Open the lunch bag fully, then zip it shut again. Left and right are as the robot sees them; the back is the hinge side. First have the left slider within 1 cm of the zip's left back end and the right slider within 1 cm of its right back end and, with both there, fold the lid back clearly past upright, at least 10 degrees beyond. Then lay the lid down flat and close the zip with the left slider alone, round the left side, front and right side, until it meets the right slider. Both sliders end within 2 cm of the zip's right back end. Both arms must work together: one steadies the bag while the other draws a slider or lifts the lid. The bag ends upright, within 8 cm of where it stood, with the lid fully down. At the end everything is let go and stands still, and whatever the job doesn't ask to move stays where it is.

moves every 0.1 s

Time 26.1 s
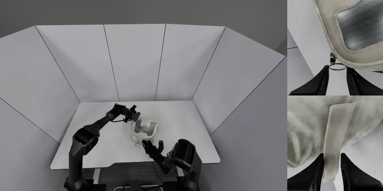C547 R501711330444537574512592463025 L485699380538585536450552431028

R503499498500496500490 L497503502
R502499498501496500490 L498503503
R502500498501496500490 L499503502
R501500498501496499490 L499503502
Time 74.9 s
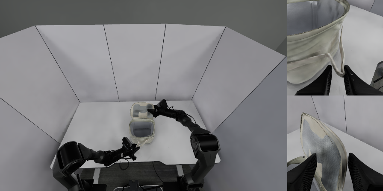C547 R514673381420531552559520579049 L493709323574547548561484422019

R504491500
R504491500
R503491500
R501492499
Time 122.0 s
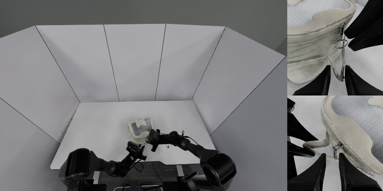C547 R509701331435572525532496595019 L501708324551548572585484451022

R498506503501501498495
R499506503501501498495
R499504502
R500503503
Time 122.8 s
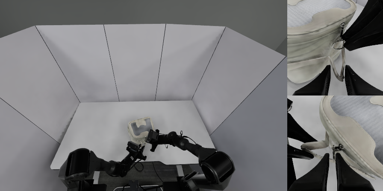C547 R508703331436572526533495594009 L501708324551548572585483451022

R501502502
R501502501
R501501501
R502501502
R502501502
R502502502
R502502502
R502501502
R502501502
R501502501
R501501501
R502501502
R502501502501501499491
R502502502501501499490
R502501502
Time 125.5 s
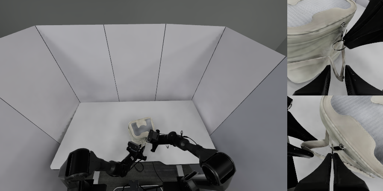C547 R509703331438574525532495595002 L501708323552548571585483450022

R515494498497495494499 L498500501
R515493501497493493499 L497499502
R516492503497492492499 L497500503
R516491504497492492499 L496500504500500500490
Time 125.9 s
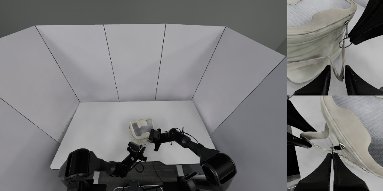C547 R514702330443580517524496597002 L502708323553548570584483448022

R516491506498492492499 L496500504
R516491508498492493499 L495500504500501500490
R516491509499492493499 L494500504500502500490
R516491510500492494499 L494501504
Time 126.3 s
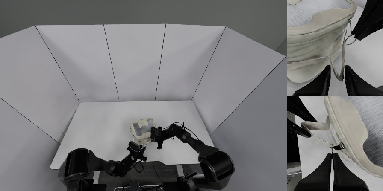C547 R518701331449585509514499599002 L503707323555548568582482445022

R517492511501492494499 L494502504500502500490
R517492512503491494499 L493502504500503501490
R517493512504490494499 L493502503500503501490
R517493513505489494499 L493502502501503501490
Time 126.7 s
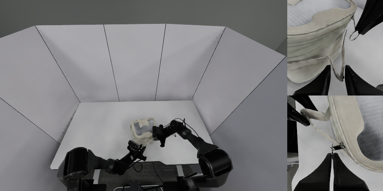C547 R522700333453588504505498600002 L503707323558548566580481443022

R517493513505489494499 L494503502501503501490
R516493514505490494499 L494502502501504501490
R516492515505491495499 L495502501501504501490
R516493516506492495499 L495502501501504501490
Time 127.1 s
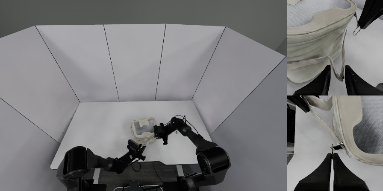C547 R526700336458591501493495600002 L502707324561547564578481440022

R516493516506494496499 L495502501501504502490
R515493517507495496499 L496502500501505502490
R515493518507496497499 L496502499500505502490
R514493519508496497499 L496502499501505501490
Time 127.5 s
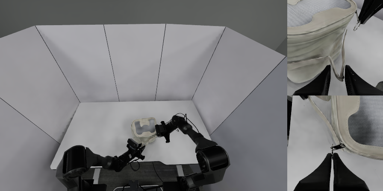C547 R530700339461592503487491599002 L502707324563547561575481437022

R514493520508497497499 L497502498501506501490
R513493520508497497499 L498503497501507501490
R512493520508498497499 L498502497501506501490
R510493519508499497499 L498502496500505502490
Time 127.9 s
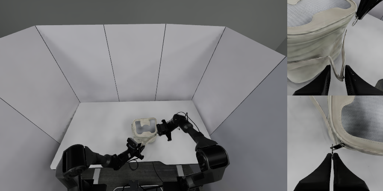C547 R533699342463593505482487598002 L501708325566547559572481434022

R509493518508500498499 L499502496500505502490
R508493519509500498499 L499502496501506502490
R508493520509500498499 L499502496501506501490
R508493520509500499499 L499502495501506501490
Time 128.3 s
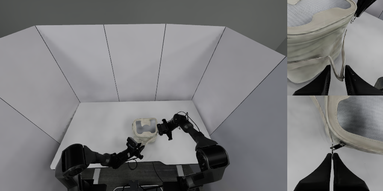C547 R534699344465593508480484597002 L501708325568548556570481431022

R507493519508501499499 L500502495501505501490
R506493517507501499499 L500502495501504501490
R504493515506502499499 L500501495501503501490
R504493514505502500499 L500501495501503501490
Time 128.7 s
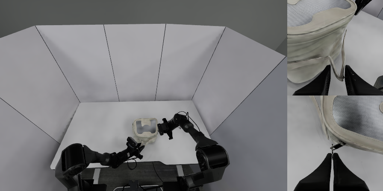C547 R535699345465593510479482596002 L501708325568548555569481430022

R503493513505502500499 L500501495501503501490
R503493513505502500499 L500501495501503501490
R502493512505502500499 L500501495501503501490
R502493512505502500499 L500501495
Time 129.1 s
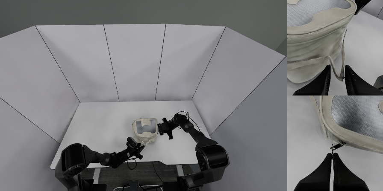C547 R535699345465593510479482596002 L501708325569548555569481430022

R503493512505502500499 L500501495
R503493512505502500499 L500501495
R502493512505501500499 L500501495
R502493512505501500499 L501501495
R502493512505502500499 L501501496
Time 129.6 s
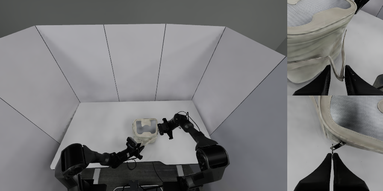C547 R535699345465593510478481596002 L501708324569548555569481430022

R502493512504502500499 L501501497
R502493512504502500499 L501501497
R502493512504502500499 L501500497
R501493512504502501499 L501500497
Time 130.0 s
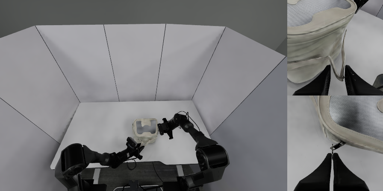C547 R536699346466593510478481596002 L501708324569548554568482429022

R501493511504502501499 L501500497
R501493511504502501499 L502500497
R501493511504502501499 L501500497
R501493511504502501499 L502500498
R501493511504502501499 L502500498
R501493510504502501499 L502500498
R500494508504501501499 L501500498
R500495506503502500499 L501501498
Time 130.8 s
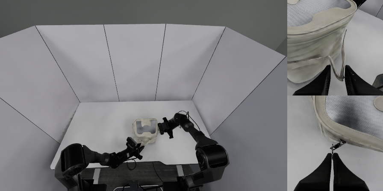C547 R536699347466593512478480595002 L501708324569548554568481429022

R499495506502502501499 L501501498
R499496506502502501499 L501501498
R499496506502502501499 L501501498
R499496505502502501499 L501501498
R499496505502502501499 L501501498
R499496505502502501499 L501501498
R499496505502502501499 L501500498
R500496505502502501499 L501501498
R500496505502502501499 L501501498
R500496505502502500499 L501501498
R500496505502502500499 L501501498
R499496505502502501499 L501501498
R500496505502502501499 L501501498
R501497505502503500499 L501501498
R502497506503503500499 L501500498501502501490
R504498507504504500499 L501501498501504501490
R507498509505505500499 L501501498501506501490
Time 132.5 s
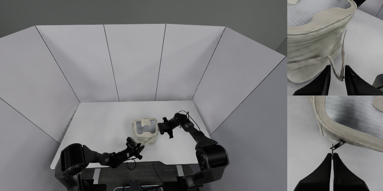C547 R536699347466593512477479595002 L501708324570548554568481429022

R510499511506506499499 L501500498500507501490
R512498512507507499499 L502500497500508500490
R513497514509508499499 L502500496500508500490
R514497516510509499499 L503499495500508500490
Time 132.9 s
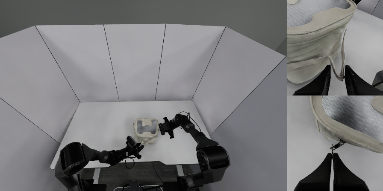C547 R538699348466593516477476594002 L500708325573548549563482425022

R515496518510509499499 L503499495500508500490
R516496519510510499499 L503500495500508500490
R517496521510511499499 L503499494500508500490
R518495522510513499499 L503499494500508500490
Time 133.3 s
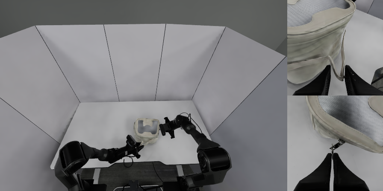C547 R539699349467592521476470593002 L500708325575548545559482421022

R518495524510513500499 L504499493500508500490
R519495525510513500498 L504500493500508500490
R520495526510513500498 L504500492500509500490
R520495527510514500498 L504500491500509500490
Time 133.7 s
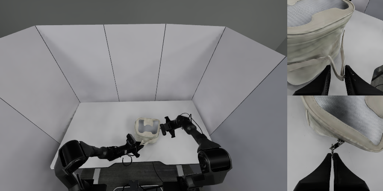C547 R540699351468591525476466591002 L500707326578547541555481418022

R519495529510515500498 L504501491500509501490
R519495530510515500498 L504502490500509501490
R518496530510515500498 L503502489500508501490
R517496531510515501498 L503503488500508501490
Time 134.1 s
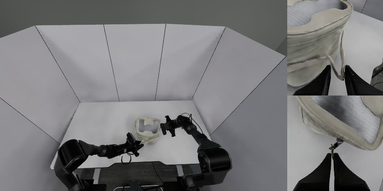C547 R541698354469590530476462589003 L500707327580547538552481416022

R516496529509515501498 L503503487500508501490
R515496529508514501498 L504503487500507501490
R513496530508514502497 L504503487500506501490
R513496529507514502497 L504503486500506501490
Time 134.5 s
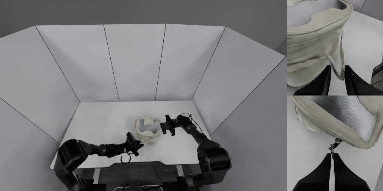C547 R542698356469590532475460588004 L500707327580547537550481416022

R513497527507514502497 L504504486500506501490
R512497526506514502497 L504504486500506501490
R512497525506514502497 L504503486500506501490
R512497524506514503497 L504503486500506501490
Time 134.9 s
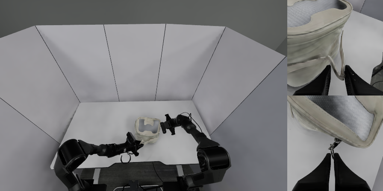C547 R542698358470589534475459587004 L500707327580547537550481416022

R512497522505514503496 L504504486500506501490
R512498522505514503496 L504504486500506501490
R512498521505514503496 L504503486501506501490
R512498521505514503496 L504504486500506501490
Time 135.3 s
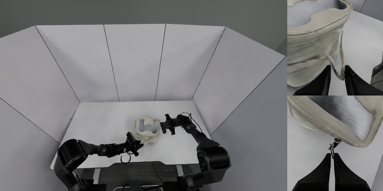C547 R542698358470589534474458587004 L500707327580547537550481416022

R511498521504514503496 L504504486500506501490
R511498521504515503496 L504503486500505501490
R511498520504515503496 L504503486500505501490
R511498520504515503496 L504504486501506501490
R511498520504514503496 L504504486501506501490
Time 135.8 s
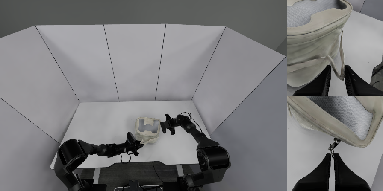C547 R542698358470589534475458587005 L500707327580547537550481416022

R511498520504514503496 L505503486501506501490
R511498520504514503496 L505503486500506501490
R511498520504514503496 L504504486500505501490
R511498519504514503496 L504503486500505501490
R511498519504514503496 L505503486501506501490
R511498519504514503496 L504503486501506501490
R511498519504514503496 L504503486500506501490
R500500500500500500496 L500500500500500500490
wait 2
L501500498
L501500498
R501500500 L501500498
R501499498 L501501498
R501498497 L501500498
R501497495
R501497493
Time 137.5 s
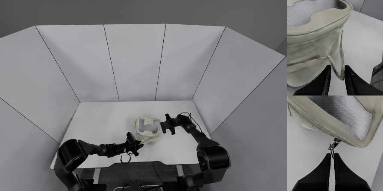C547 R542698358470589534474458587005 L500707327580547537550481415022

R501496492
R500495491
R500494491
R499494490
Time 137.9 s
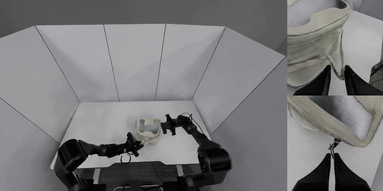C547 R543697357470589535475457587005 L500707326581547536549481415022

R499494490
R499495489 L499500502
R498496490 L499500502
R498497490 L499500502
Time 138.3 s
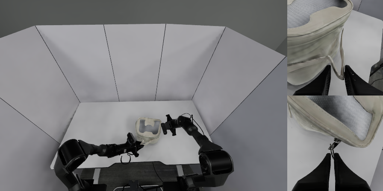C547 R543696356471589536475457587004 L501707326581547535548482414022

R498498491 L498500503
R498498492 L498500503
R498498492 L498500503
R498498492 L498500503
R498498492 L498500503
R498498492 L498500503
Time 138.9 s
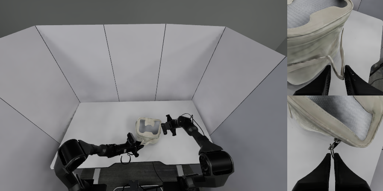C547 R543696355471588536475456587004 L501707326581547535548482414022

R498499492 L498500503
R498500494 L498500503
R498500495 L499500503
R499501496 L499499503
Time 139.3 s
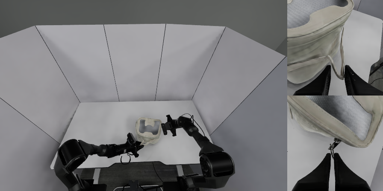C547 R543695355470588536476457587004 L501707325581547535548482414021

R499501496 L499499503
R499501496 L499499503
R499501497 L499499503
R499501496 L499499503
R499501496 L499499503
R499501497 L499499503
R499501497 L499499503
R499501496 L499499503
R499501496 L500499502
R499501497 L500499502
R499501497 L500499502
R499501497 L500499502
R498502496 L499499502
R498502496 L499500502
R498504496 L500499502
R497506495 L500499502
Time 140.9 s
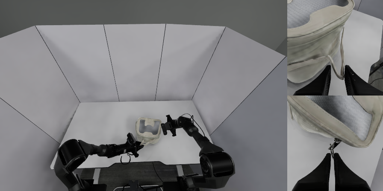C547 R543695354470588536476457587004 L500707325581548535548482414021

R497508495 L500499502
R497509495 L500499502
R496509495 L501498503
R496510495 L501497503
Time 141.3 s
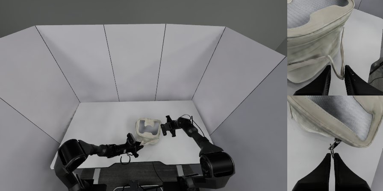C547 R542696354471588537477456587004 L500708325580548535548482414021

R495510494 L501497503
R495512493 L502497502
R495512493 L502497502
R495512492497499500496 L502497502
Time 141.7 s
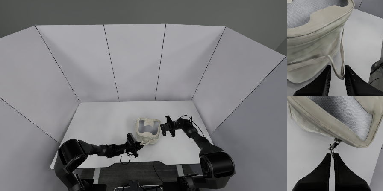C547 R542697355471587539477454586004 L500708326580548535549482415021

R495512492496499500496 L502497501
R496512491496498500496 L502497501
R496511491496498500496 L503497501
R496511491496498500496 L503497501
R496511492496498500496 L503497500
R496511492496498500496 L503497500
R496511492496498500496 L503497500
R496511492496498500496 L503497500
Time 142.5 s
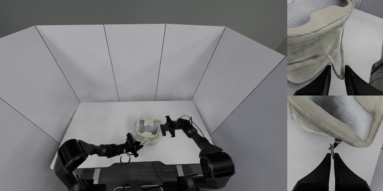C547 R542697355471587539478454586004 L500708326580549536549481415021

R496511492496498500496 L503497500
R497510492496498500496 L503497500
R497508493497497499497 L503497500
R498507495497498499497 L503497500
